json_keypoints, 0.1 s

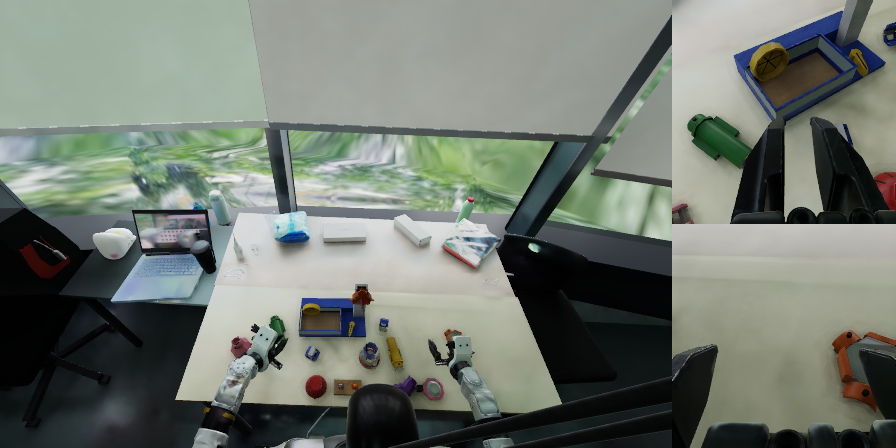R 345 -252 75, 88 17 -44, 15 -99 -7, 81. L 290 235 159, 75 -44 -49, -50 -87 0, 13. Camera -73 66 1016, 70 4 -71, 6 -100 0
{"right": {"points": [239.1, -272.6, 128.2, 337.0, -202.6, 78.6, 352.6, -301.8, 71.5]}, "left": {"points": [199.5, 287.0, 218.3, 281.8, 220.6, 159.4, 298.1, 248.8, 159.4]}}

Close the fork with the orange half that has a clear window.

{"right": {"points": [238.1, -312.8, 116.8, 334.7, -245.0, 61.6, 350.0, -345.2, 58.4]}, "left": {"points": [199.4, 286.8, 218.1, 281.6, 220.1, 159.3, 298.1, 248.7, 159.2]}}
